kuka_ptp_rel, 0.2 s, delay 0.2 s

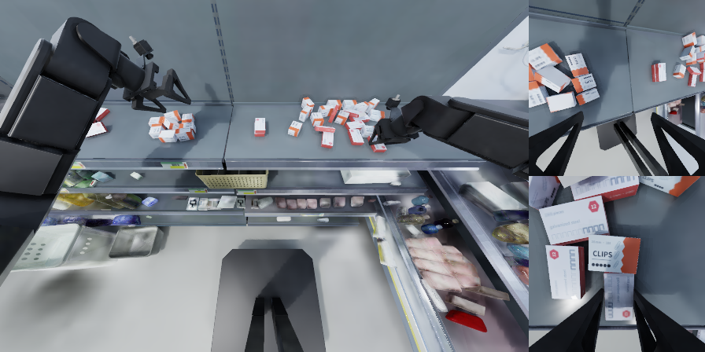R joints -59 60 74 -91 -81 -30 62, 590 -384 16, 26 0 -97, -1 -100 0, 41. L joints 47 -46 -30 98 73 28 -88, 605 279 151, 32 -38 -87, -13 -92 36, 99. Torso joints 17. Base. Camera 216 24 409, 51 0 -86, 0 -100 0

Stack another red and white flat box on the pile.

R: PTP_REL {A1 -2.26, A2 0.00, A3 0.00, A4 -1.09, A5 -0.15, A6 -1.56, A7 3.38}
R: GRIP(31.8)
